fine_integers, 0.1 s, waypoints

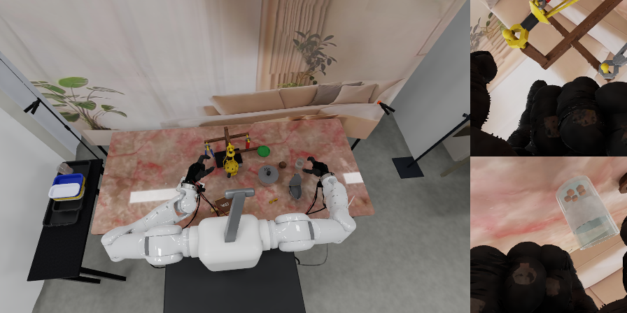R 482 -499 70, 44 73 -53, -86 51 -2, 63, tips -9 -107 205, -6 -188 204, 8 -122 130, 21 -120 123, 32 -118 111. L 428 73 307, 34 -94 5, 94 34 0, 47, tips -17 113 192, -15 175 195, -1 122 125, 9 123 120, 18 125 101. Camera -197 -17 1426, 50 -3 -86, -9 -100 -2
48189,-49926,6968,-10942,18928,5863,6281,-900,-10718,20505,-594,-18792,20356,835,-12166,12951,2125,-12033,12318,3154,-11777,11116,42762,7346,30696,9249,13122,-9696,4748,-1745,11274,19180,-1482,17488,19478,-84,12169,12539,879,12294,11983,1782,12480,10053

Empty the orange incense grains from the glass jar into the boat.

49348,-49954,5947,-10565,18667,5939,6465,-869,-10742,20501,-568,-18759,20352,823,-12169,12936,2125,-12033,12317,3152,-11778,11113,42743,7307,30626,9199,13162,-9691,5001,-1701,11259,19186,-1451,17444,19465,-87,12169,12535,878,12294,11982,1778,12482,10049
